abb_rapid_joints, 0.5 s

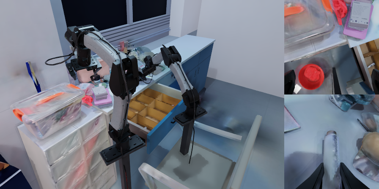R joints -8 145 107 -25 -50 -79, 563 -182 17, 40 72 -57, 91 -26 33, 22. L joints 14 77 97 -84 7 11, 271 276 308, 45 -1 -89, 1 -100 2, 98. Camera -552 489 702, 70 -47 -54, -56 -83 0
T_ROB_R: MoveAbsJ [-8.5,144.7,107.3,-24.9,-50.4,-78.9], vmax, fine, tool0;
T_ROB_R: g_MoveTo 22.0;
T_ROB_L: MoveAbsJ [13.6,77.0,97.3,-84.4,6.6,11.1], vmax, fine, tool0;
T_ROB_L: g_MoveTo 98.2;

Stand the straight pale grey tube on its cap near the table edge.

T_ROB_R: MoveAbsJ [-10.1,138.6,105.4,-33.0,-50.0,-81.9], vmax, fine, tool0;
T_ROB_R: g_MoveTo 11.4;
